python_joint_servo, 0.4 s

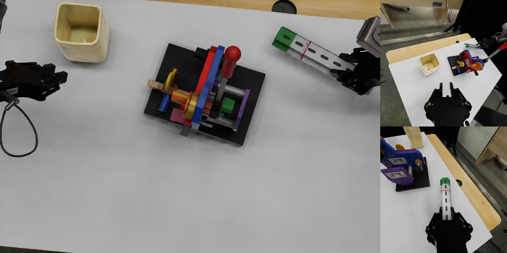R joints 67 48 -114 -57 59 -11 36, 502 -247 61, 30 61 -73, 91 -42 2, 26. L joints 5 71 18 -111 -75 36 -9, 402 240 173, 46 -55 -70, -46 -82 34, 22. Camera 149 -7 1087, 20 2 -98, 10 -99 0
right.servo_j([1.172, 0.845, -1.981, -1.000, 1.026, -0.195, 0.634])
right.gripper.move(0.026)
left.servo_j([0.090, 1.233, 0.316, -1.945, -1.309, 0.635, -0.156])
left.gripper.move(0.022)

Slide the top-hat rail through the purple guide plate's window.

right.servo_j([1.187, 0.993, -1.954, -1.225, 0.897, -0.165, 0.617])
right.gripper.move(0.000)
left.gripper.move(0.023)
